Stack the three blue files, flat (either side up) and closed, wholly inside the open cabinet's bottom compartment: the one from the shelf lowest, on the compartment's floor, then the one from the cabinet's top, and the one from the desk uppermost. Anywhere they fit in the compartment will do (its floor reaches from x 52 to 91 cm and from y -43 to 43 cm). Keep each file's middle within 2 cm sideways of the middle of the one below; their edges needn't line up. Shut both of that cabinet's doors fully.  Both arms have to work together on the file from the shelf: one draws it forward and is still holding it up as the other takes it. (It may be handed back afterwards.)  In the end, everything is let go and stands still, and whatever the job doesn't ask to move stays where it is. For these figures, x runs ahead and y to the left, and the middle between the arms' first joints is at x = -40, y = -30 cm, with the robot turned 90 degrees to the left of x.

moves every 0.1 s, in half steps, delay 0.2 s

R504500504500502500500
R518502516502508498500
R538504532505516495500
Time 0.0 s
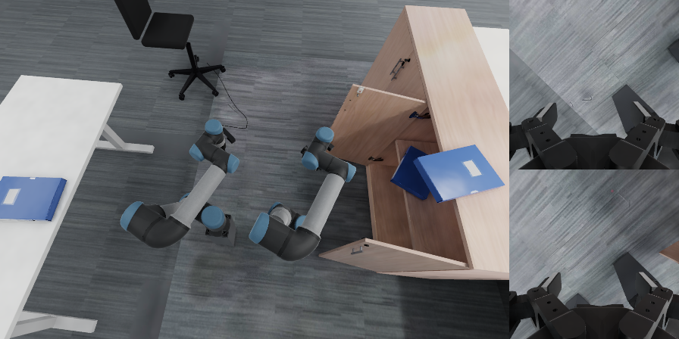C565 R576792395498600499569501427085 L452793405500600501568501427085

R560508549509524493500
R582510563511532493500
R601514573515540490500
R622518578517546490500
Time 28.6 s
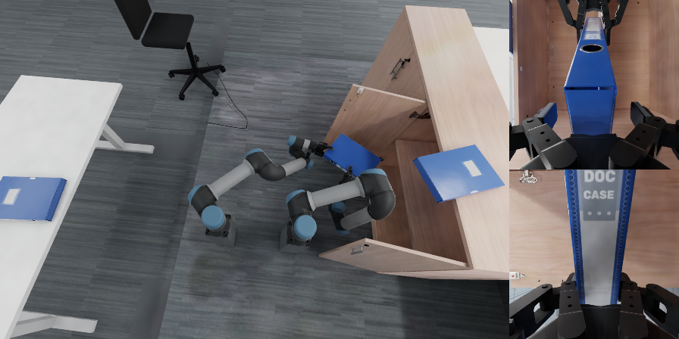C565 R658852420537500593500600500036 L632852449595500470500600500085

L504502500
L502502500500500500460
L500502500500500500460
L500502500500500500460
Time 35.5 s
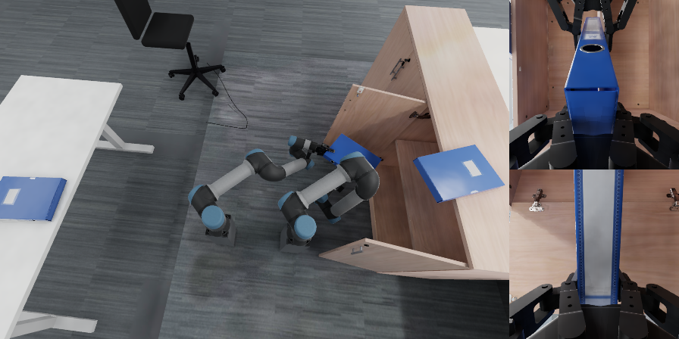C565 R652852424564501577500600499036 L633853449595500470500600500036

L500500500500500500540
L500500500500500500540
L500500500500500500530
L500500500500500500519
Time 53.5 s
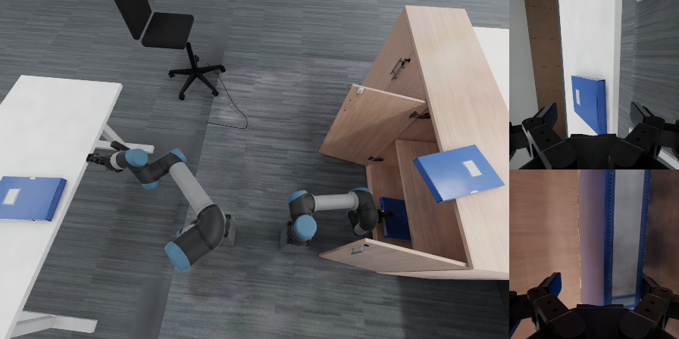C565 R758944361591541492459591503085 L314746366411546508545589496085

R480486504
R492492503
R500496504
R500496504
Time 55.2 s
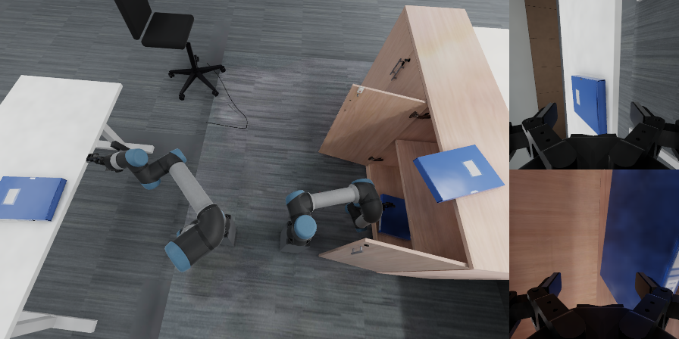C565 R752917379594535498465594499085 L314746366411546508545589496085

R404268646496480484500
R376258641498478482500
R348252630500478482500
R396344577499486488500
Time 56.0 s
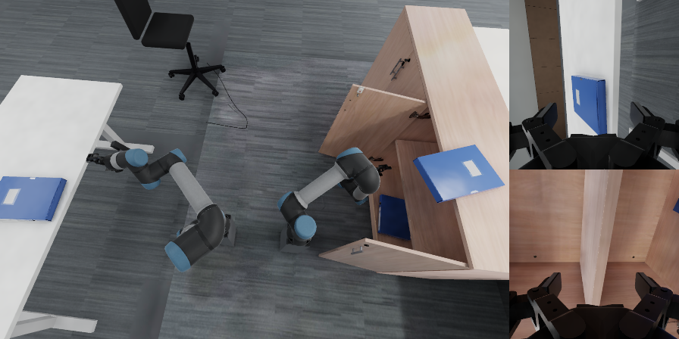C565 R711843421597517520484598491085 L314746366411546508545589496085

R337356519503486488500
R276312510504480483500
R285336487504480485500
R299360467505482487500
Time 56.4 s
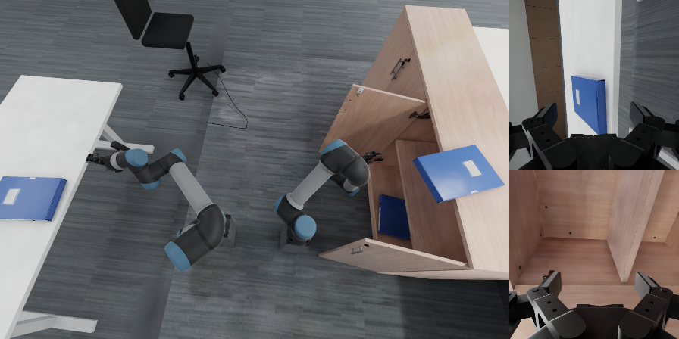C565 R685819425596511527492599491085 L314746366411546508545589496085

R317384453505484489500
R340406444505486491500
R367428443505488491500
R395448448505490493500
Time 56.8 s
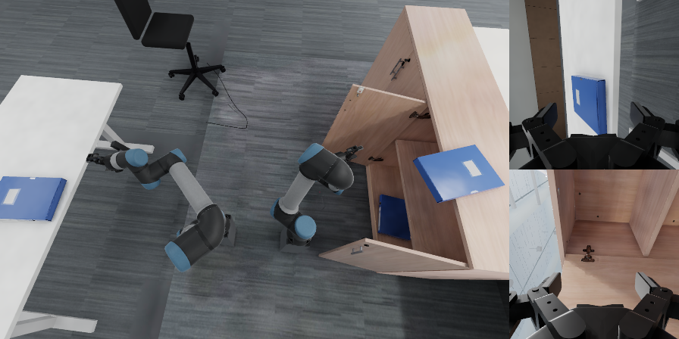C565 R649794419592502538500600494085 L314746366411546508545589496085

R425464458504494496500
R455480473
R480492488
R496502496
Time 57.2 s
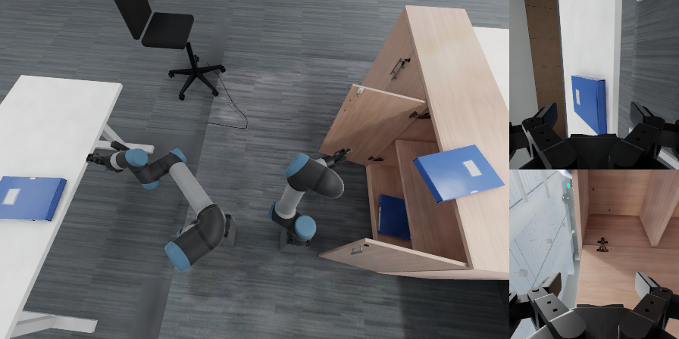C565 R631784410590497543504600497085 L314746366411546508545589496085

hold
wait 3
R508500501
R532490498498502500500
R566478492498506502500
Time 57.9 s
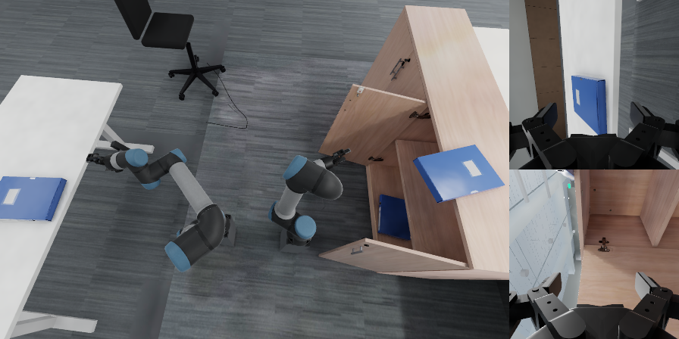C565 R630783409590497543505600497085 L314746366411546508545589496085

R601462482498510502500
R627450469498514504500
R647438451498516504500
R655430428501518506500
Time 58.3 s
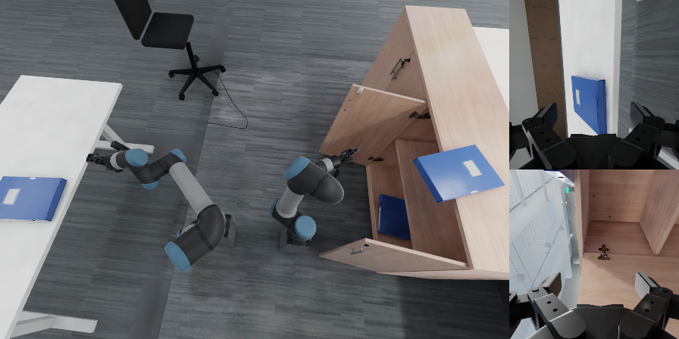C565 R642779407592499539503600495085 L314746366411546508545589496085

R656424405501520506500
R646420388503520508500
R631420376503520508500
R610422372505518507500
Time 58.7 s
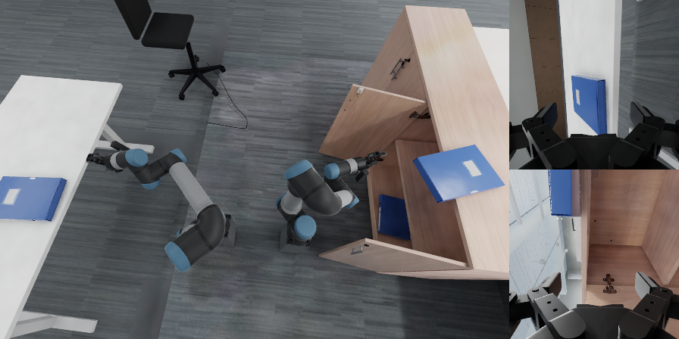C565 R673766391596504527497600495085 L314746366411546508545589496085

R586428377503516506500
R564438392504512504500
R542452413502510504500
R524468445502506502500
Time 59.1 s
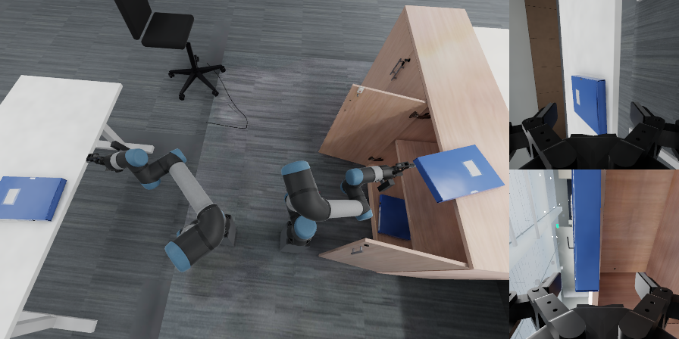C565 R691753369598508517492600497085 L314746366411546508545589496085

R509482477
R503492494
R500496500
hold
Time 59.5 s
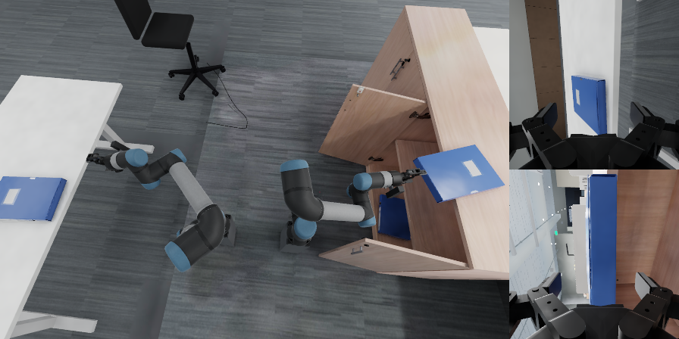C565 R693750362599509515491600498085 L314746366411546508545589496085

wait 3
R512500501502500496500
R525502503501500492500
R533504504503500490500
R529504505501502492500
R529506503501502494500
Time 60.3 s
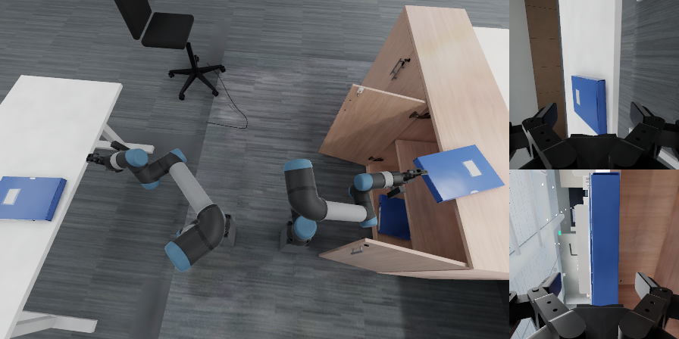C565 R696750362599506515495600499085 L314746366411546508545589496085

R531508504499500494500
R533508504
R523506503
R521504504
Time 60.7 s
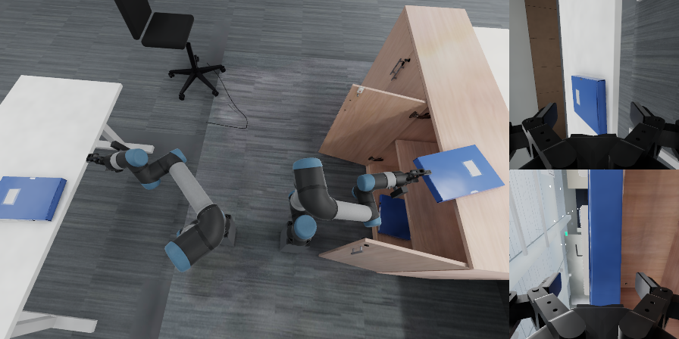C565 R702751363599501514499600499085 L314746366411546508545589496085

R523504503
R529506505
R521506504502500500500
R519504504
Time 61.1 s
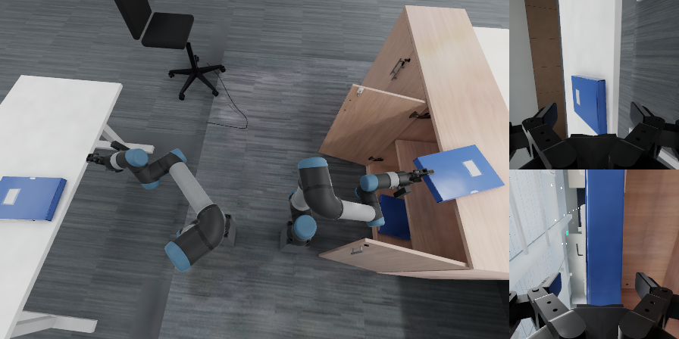C565 R706751364599501514499600499085 L314746366411546508545589496085

R516504502
R521504504
R519506504
R517504504
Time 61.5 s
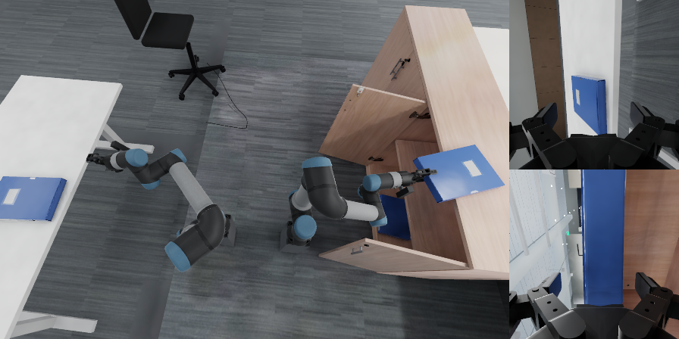C565 R709752364599500514500600500085 L314746366411546508545589496085

R510504501
R506502501500500500460
R502502502500500500460
R502502502500500500460
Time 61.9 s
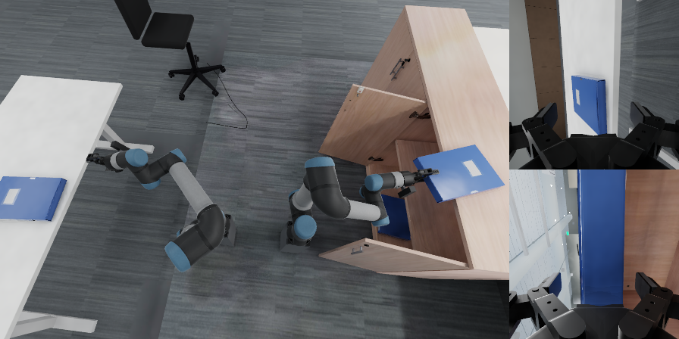C565 R711752364599500514500600500085 L314746366411546508545589496085

R502502500500500500460
R502502500500500500460
R500502500500500500460
R500500500500500500466
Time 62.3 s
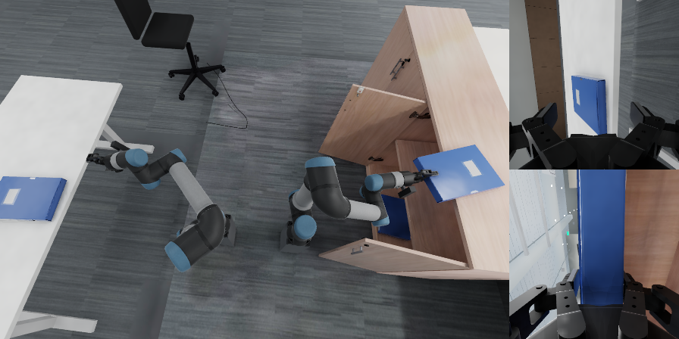C565 R711752364599500514500600500039 L314746366411546508545589496085

R500500500500500500464
R500500500500500500464
R500500500500500500464
hold
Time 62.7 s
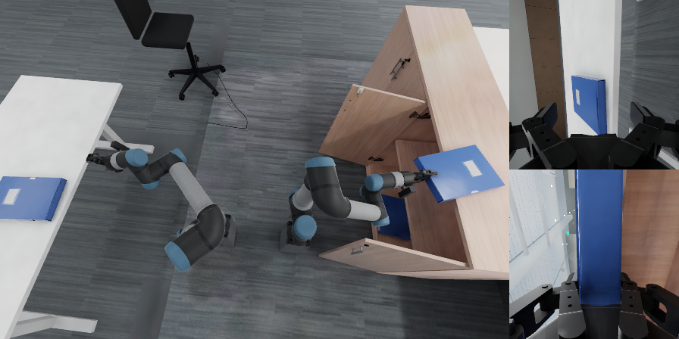C565 R711752364599500514500600500036 L314746366411546508545589496085

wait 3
R498490500
R496478500
R492468499
R492466499
R494478499
R498488500
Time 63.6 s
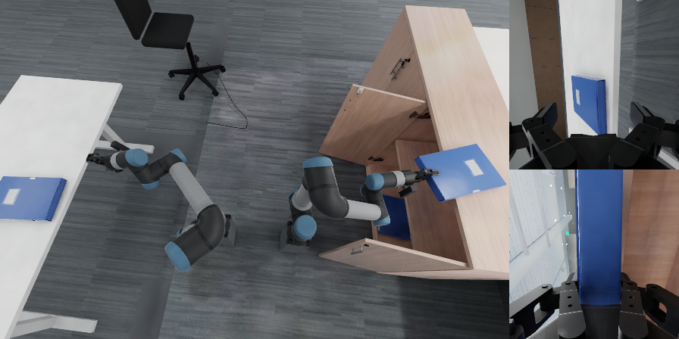C565 R710748364599501514499600500036 L314746366411546508545589496085

R498496500
R498496500
hold
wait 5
R470492534502492496490
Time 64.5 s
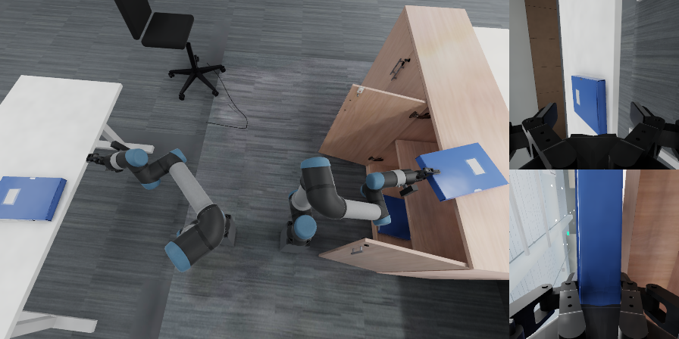C565 R710747364599500514500600500036 L314746366411546508545589496085

R390476613504468485490
R283458694511440473490
R324468649509452477490
R290470637511446477490
R276474615509446477490
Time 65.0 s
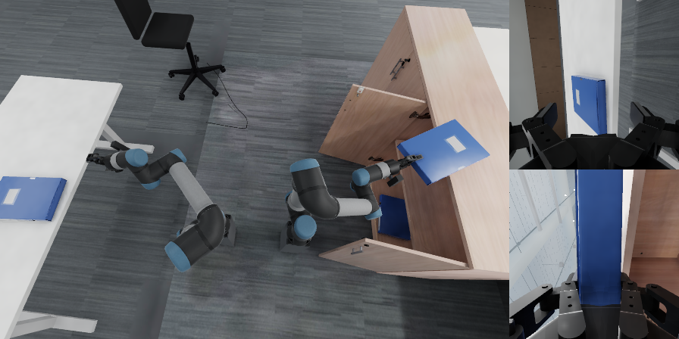C565 R687742386593489536510599505036 L314746366411546508545589496085

R304478597508452481490
R383488546505472489490
R459498513504490496490
R469500510502494498490
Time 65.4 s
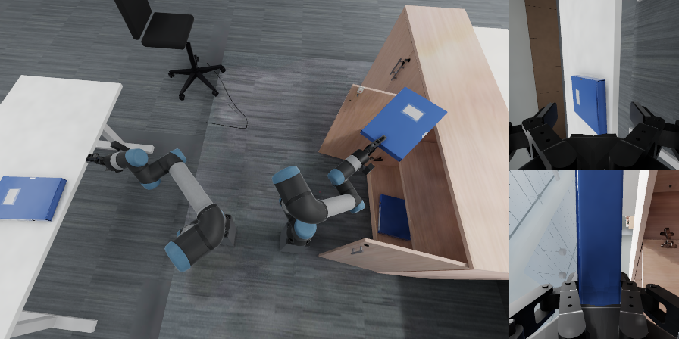C565 R653738404576476560519597515035 L314746366411546508545589496085

hold
hold
hold
R502508504
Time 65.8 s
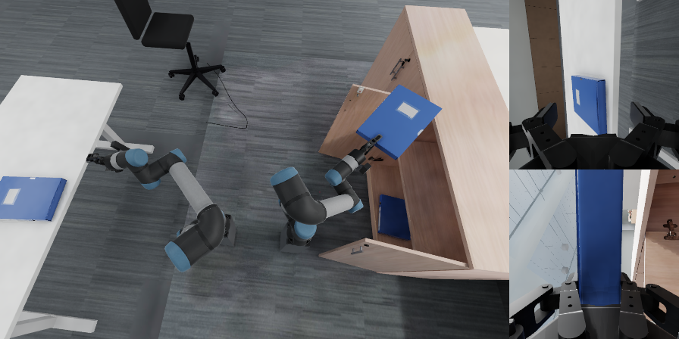C565 R648737406574474562520597516035 L314746366411546508545589496085

R514532513498500504490
R527568525497500512490
R536610536494502519490
R539644544493502523490
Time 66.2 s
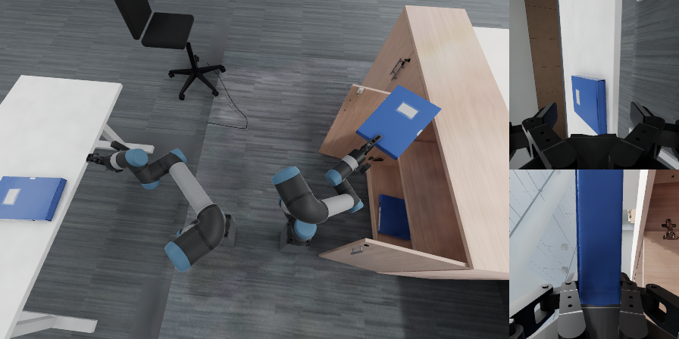C565 R651742408575477562517597516035 L314746366411546508545589496085

R534676548489502525490
R526700549487502530490
R510720547484504532490
R492732539482504532490
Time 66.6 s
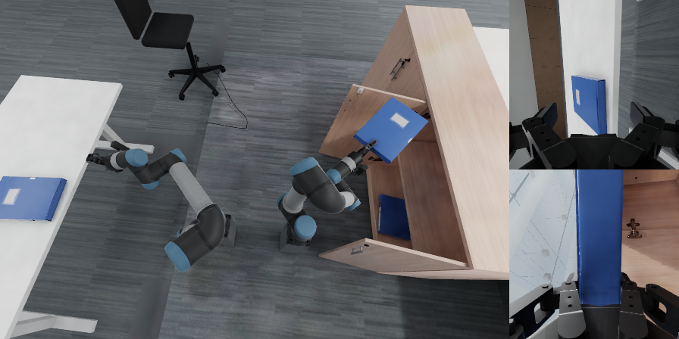C565 R656767415578490562505599511035 L314746366411546508545589496085

R473740529477504531490
R457736515475504527490
R442724503475504525490
R434706490476504523490
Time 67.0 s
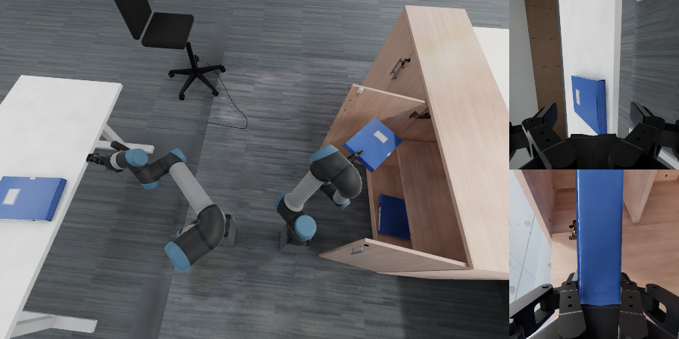C565 R654814422579515560483599497035 L314746366411546508545589496085

R431684480476502521490
R434658471478502517490
R440626469479502512490
R453592473485502510490
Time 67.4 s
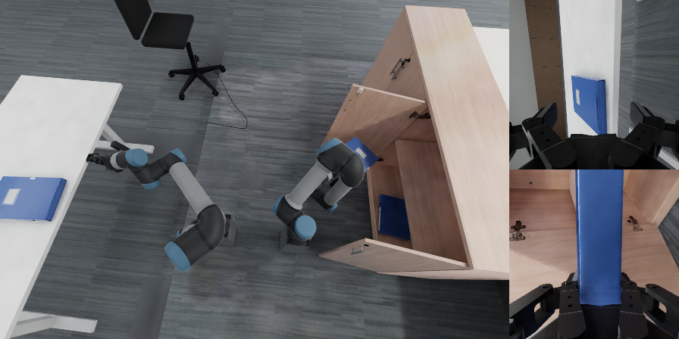C565 R643844420577532555472595485035 L314746366411546508545589496085

R470556481491500505490
R487526491
R496508496
hold
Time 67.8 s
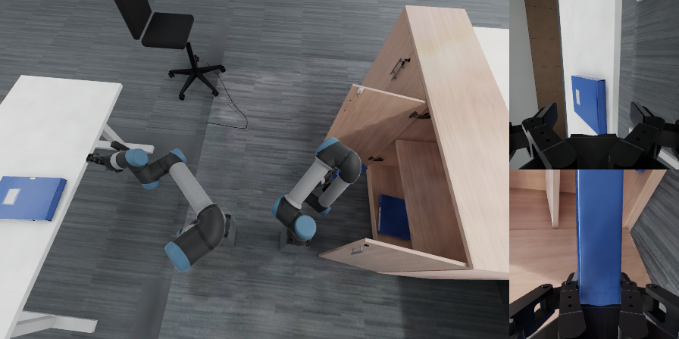C565 R636860416576540552467592478035 L314746366411546508545589496085

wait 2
R510512497500504500490
R539540491500514498490
R580582481500528496490
R612624463499542494490
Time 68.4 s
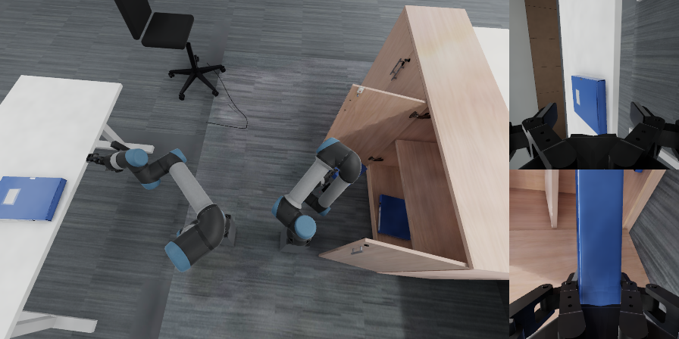C565 R637861416576540551467592478035 L314746366411546508545589496085

R624658439499552492490
R619682412499558490490
R602694387501560488490
R575694370501558488490
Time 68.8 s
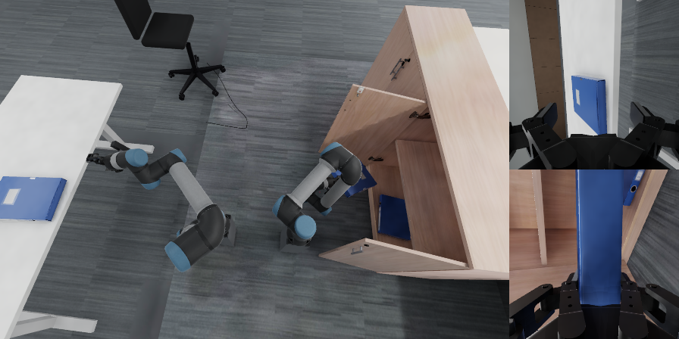C565 R656884408589537528466593486035 L314746366411546508545589496085

R547682364501554488490
R519656371499548488490
R501622391499538490490
R494576428499524494490
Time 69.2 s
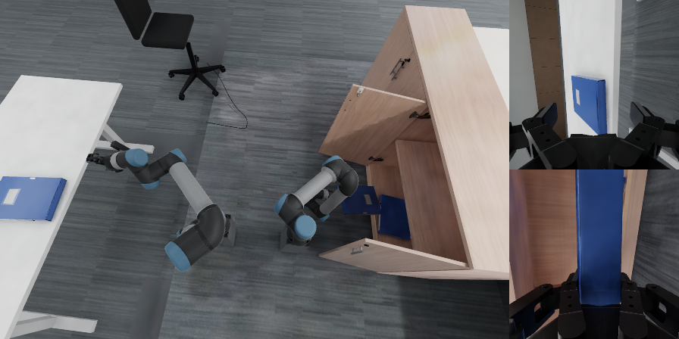C565 R669918386595529495471596498035 L314746366411546508545589496085

R496534466502510498490
R499508490
R500502496
R500502496
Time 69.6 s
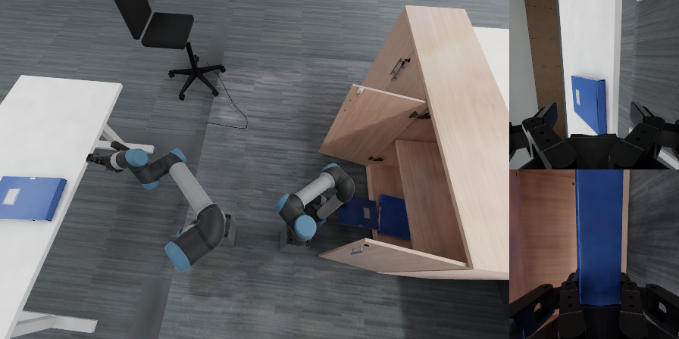C565 R669931374595526482474597502035 L314746366411546508545589496085

R500502496
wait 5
R510506499
R522512499
R530516499
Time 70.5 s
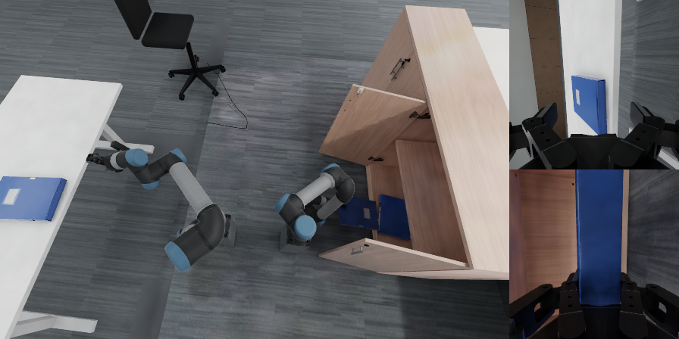C565 R669931374595526482474597502035 L314746366411546508545589496085

R522512497
R522508497
R526508499
R524506499
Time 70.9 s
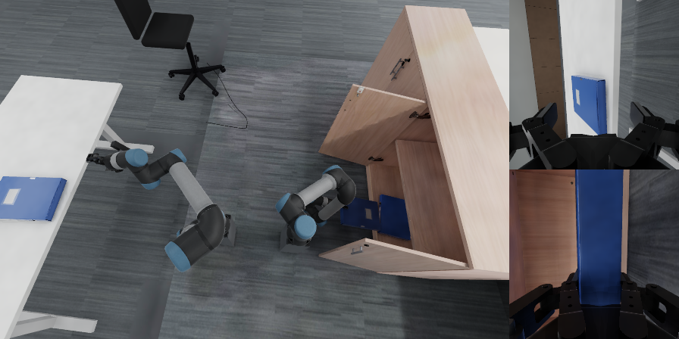C565 R673933373595526482474597503035 L314746366411546508545589496085

R524504499
R524502499
R530500499
R530498499
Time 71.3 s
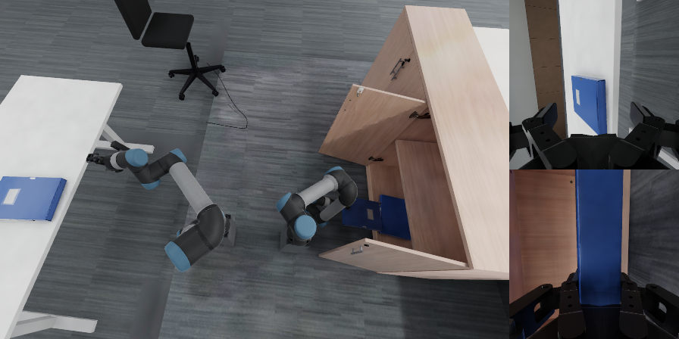C565 R677934373595526482474597502035 L314746366411546508545589496085

R530496500
R532496500
R532496502
R532496500
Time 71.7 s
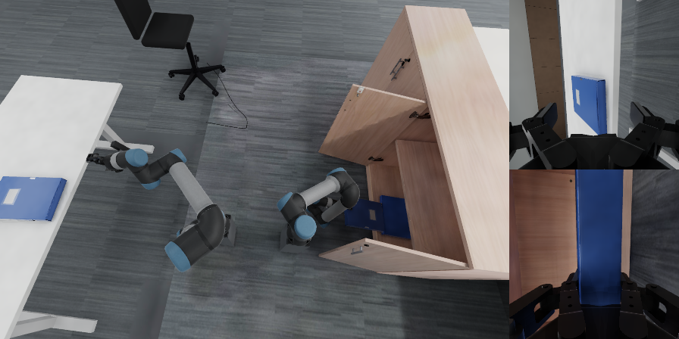C565 R682934372595526482474596502035 L314746366411546508545589496085

R523494503
R518494502
R517494504
R514494502
